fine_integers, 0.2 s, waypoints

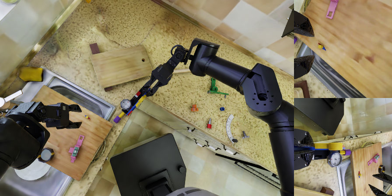R 480 -65 86, -31 64 -70, 88 48 5, 6. L 480 251 90, -7 -26 -96, 96 -26 1, 42. Camera 363 79 799, 13 -20 -97, -36 -92 14
48040,-6505,8583,-12175,-21029,-5710,607,47953,25105,8980,23491,17897,-3201,4165

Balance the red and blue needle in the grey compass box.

47370,-6670,7870,-12140,-21026,-5376,0,47974,24890,8224,23330,18054,-3164,3288
